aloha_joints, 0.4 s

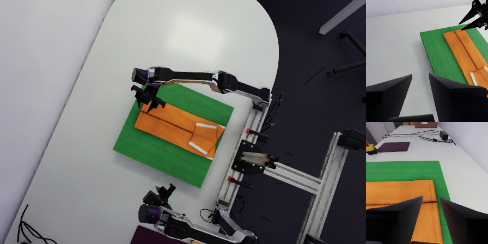R joints 16 142 131 -53 -39 -60, 516 -31 140, 15 69 -71, 99 -13 8, 39. L joints 5 79 74 -59 10 21, 326 283 231, 45 -14 -88, -33 -94 -2, 37. Camera 295 61 1222, 3 -9 -100, -93 -36 1
[0.079, 1.384, 1.297, -1.022, 0.173, 0.371, 0.42, 0.278, 2.483, 2.283, -0.920, -0.680, -1.042, 0.44]

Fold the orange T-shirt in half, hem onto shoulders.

[0.079, 1.384, 1.297, -1.022, 0.173, 0.371, 0.40, 0.262, 2.582, 2.431, -0.990, -0.710, -1.103, 0.45]
